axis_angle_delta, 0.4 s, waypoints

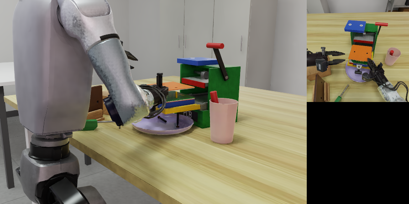R 305 -23 127, 91 41 1, 1 0 -100, 3. L 272 98 200, 27 -94 -21, 56 -3 83, 23. Camera -265 -676 291, 61 76 -22, 78 -62 0

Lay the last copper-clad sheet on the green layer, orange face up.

right position: 0.0 -0.2 -1.1; rotation: -0.81 -0.38 -0.44 0.8; gripper: 0.0
left position: 0.0 0.0 0.0; gripper: 2.4
